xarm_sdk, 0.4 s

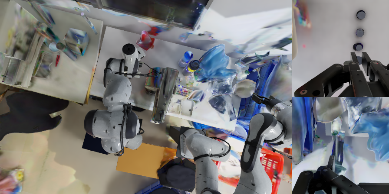R 341 -473 374, 49 0 -87, 0 100 1, 88. L 444 283 90, -1 0 -100, 4 100 0, 14. Camera 145 144 1326, 8 1 -100, 18 -98 0
right.set_servo_cartesian([341.1, -472.8, 373.7, 179.7, 29.4, 179.8])
right.set_gripper_position(850)
left.set_servo_cartesian([443.9, 283.5, 89.8, -179.9, -0.6, 177.7])
left.set_gripper_position(134)

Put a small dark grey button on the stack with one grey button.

right.set_servo_cartesian([341.3, -473.1, 373.7, 179.7, 29.4, 179.9])
left.set_servo_cartesian([463.1, 299.4, 33.3, -180.0, -0.1, 180.2])
left.set_gripper_position(1)
